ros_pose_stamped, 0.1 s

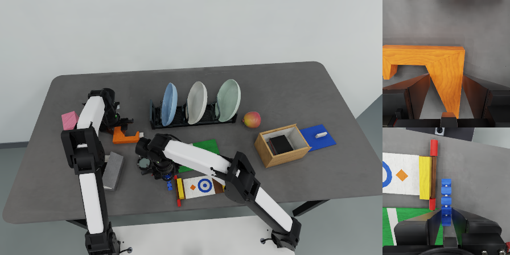R 235 101 65, 1 0 -100, -18 98 -1, 16. L 468 326 27, -1 -1 -100, -3 100 -1, 46. Camera -85 25 878, 55 -3 -83, -6 -100 -1
right_pose: {position: {x: 0.2345, y: 0.1009, z: 0.0649}, orientation: {x: -0.089, y: 0.996, z: -0.002, w: 0.005}}
right_gripper: {position: 0.0158}
left_pose: {position: {x: 0.4681, y: 0.3262, z: 0.0267}, orientation: {x: 0.017, y: -1.000, z: 0.006, w: 0.003}}
left_gripper: {position: 0.0462}

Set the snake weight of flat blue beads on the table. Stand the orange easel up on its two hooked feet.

right_pose: {position: {x: 0.2308, y: 0.1279, z: 0.0376}, orientation: {x: -0.081, y: 0.997, z: 0.000, w: 0.002}}
right_gripper: {position: 0.0001}
left_pose: {position: {x: 0.4680, y: 0.3262, z: 0.0268}, orientation: {x: 0.017, y: -1.000, z: 0.005, w: 0.003}}
left_gripper: {position: 0.0314}
